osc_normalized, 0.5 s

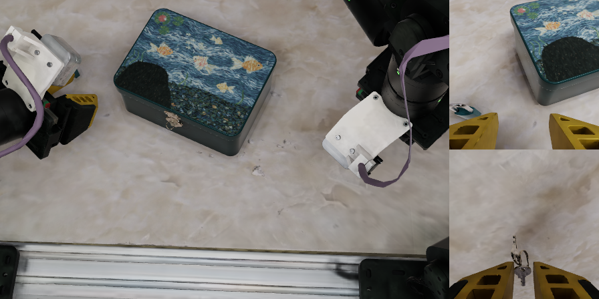R 184 -240 103, 14 -15 -98, 71 70 -1, 12. L 216 143 79, 62 -54 -56, -67 -74 -2, 36. Camera -104 -49 709, 37 1 -93, 4 -100 0

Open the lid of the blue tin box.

[0.000, 0.000, 0.000, 0.000, 0.000, 0.000, 1.00, -0.211, -0.379, -0.019, -0.053, -0.175, 0.122, 0.18]
